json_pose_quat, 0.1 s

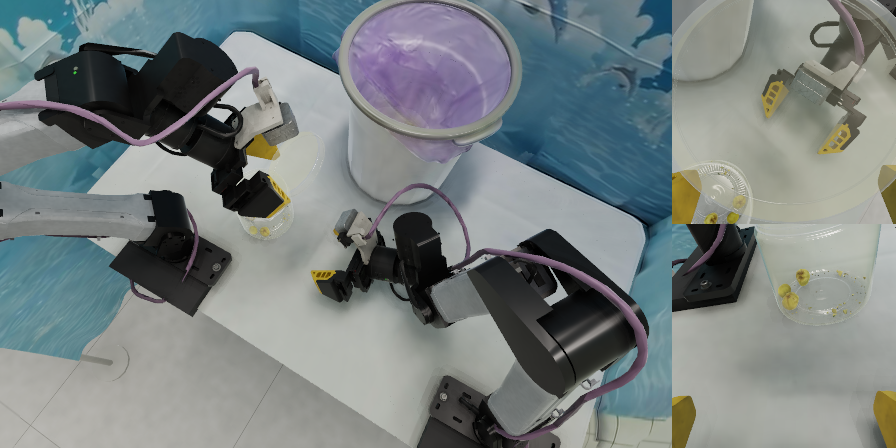R 117 55 51, -15 91 -38, 98 8 -20, 94. L 123 144 238, 30 -61 -73, -71 -65 26, 93. Camera -99 -69 758, 35 18 -92, 49 -87 1
{"right": {"position": [0.117, 0.055, 0.051], "rotation": [0.462, -0.604, -0.571, -0.310], "gripper": 0.094}, "left": {"position": [0.123, 0.144, 0.238], "rotation": [0.250, 0.869, -0.333, 0.268], "gripper": 0.093}}

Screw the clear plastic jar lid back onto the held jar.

{"right": {"position": [0.147, 0.109, 0.080], "rotation": [0.494, -0.522, -0.544, -0.434]}, "left": {"position": [0.118, 0.165, 0.223], "rotation": [0.194, 0.909, -0.303, 0.212], "gripper": 0.088}}
